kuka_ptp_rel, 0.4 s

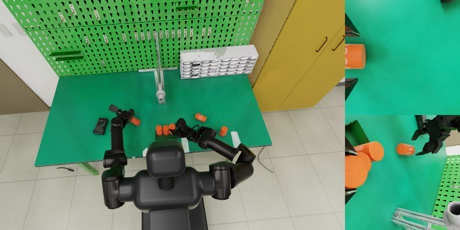R joints -30 -46 58 -107 -51 25 -6, 488 -51 125, 60 62 -50, 72 -69 0, 46. L joints -38 11 0 -54 80 36 60, 639 279 61, 45 4 -89, 75 -56 35, 66. Camera -185 -33 1394, 53 -2 -85, -7 -100 -3

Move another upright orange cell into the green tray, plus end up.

R: PTP_REL {A1 0.40, A2 3.65, A3 2.05, A4 9.17, A5 4.16, A6 -5.36, A7 4.41}
R: GRIP(29.9)
L: PTP_REL {A1 -3.09, A2 0.34, A3 -4.99, A4 8.61, A5 -0.52, A6 -3.89, A7 -5.94}
L: GRIP(65.9)
